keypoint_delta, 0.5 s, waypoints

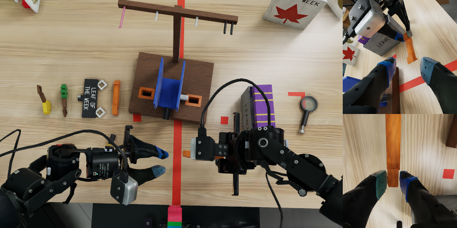R 108 762 70, -27 96 0, 5 1 100, 14. L -16 695 52, 95 32 5, -16 62 -77, 31. Camera 822, 0 98 22, 100 0 0

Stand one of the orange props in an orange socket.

R461422444473484477464487449 L495487512489500456505484413
